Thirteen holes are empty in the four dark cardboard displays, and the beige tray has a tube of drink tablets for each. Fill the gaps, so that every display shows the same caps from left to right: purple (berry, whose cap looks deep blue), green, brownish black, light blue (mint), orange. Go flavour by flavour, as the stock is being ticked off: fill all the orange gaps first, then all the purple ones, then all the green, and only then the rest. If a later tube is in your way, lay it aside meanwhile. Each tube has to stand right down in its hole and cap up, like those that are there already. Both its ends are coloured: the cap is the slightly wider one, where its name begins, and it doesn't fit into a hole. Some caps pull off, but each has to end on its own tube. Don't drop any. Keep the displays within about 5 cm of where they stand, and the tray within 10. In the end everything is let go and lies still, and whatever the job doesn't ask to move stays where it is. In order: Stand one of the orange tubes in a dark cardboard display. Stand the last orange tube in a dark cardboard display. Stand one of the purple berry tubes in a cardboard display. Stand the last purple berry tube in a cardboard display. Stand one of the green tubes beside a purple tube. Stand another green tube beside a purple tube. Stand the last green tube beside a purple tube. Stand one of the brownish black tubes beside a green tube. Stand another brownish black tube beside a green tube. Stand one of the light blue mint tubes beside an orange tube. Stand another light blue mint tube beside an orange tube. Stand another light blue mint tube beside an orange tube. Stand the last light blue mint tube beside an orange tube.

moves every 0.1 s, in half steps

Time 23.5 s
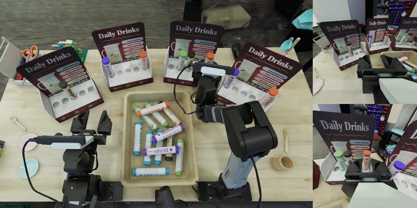C565 R559680382524511596597494476038 L443667319502510600600503498048

R486478444507502504511 L542464503472516525495
R481474436509500505511 L541472505468516528500
R487476430505500503507 L538486506466516531500
R492476430502500501500 L538496506463518532500
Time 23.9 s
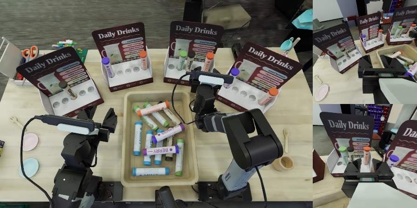C565 R557678373524511597597493477049 L451662321512526596598514484045

R511468437494498499500 L538500506463518532500
R524468442485496494500 L539498504465518533500
R540478442475494490500 L542498503465518533500
R549498443467490490500 L542500503466518536500
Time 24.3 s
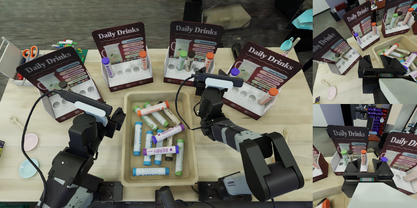C565 R561667365523511597597493477049 L459661322517546587592524469045

R557526438455490490500 L539502504466518536500
R555544433448488491500 L537504503467518537500
R549554427445484496500 L538508501467518537500
R546552425443484499500 L540506498467518537500
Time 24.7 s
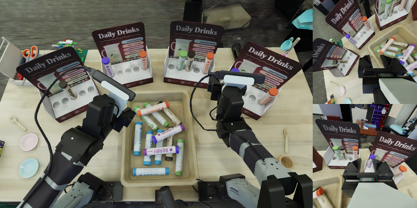C565 R573666355523526594597488479049 L468662324517565574583531454045

R541544422446484506500 L540504498467518537500
R532532417448484509500 L539508497467518537500
R514532432460484509500 L522510494476512530500
R506534425461486512500 L519512490476512530500
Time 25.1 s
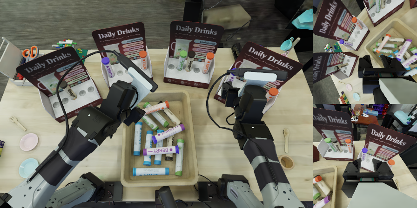C565 R582666345521543588598488483049 L476663326514577563573535441045

R503534419460486516500 L521512491475512532500
R506524422466490515500 L524506495480512527500
R502510416469492517500 L528512495478514531500
R495510409468492519500 L528516491474516533500
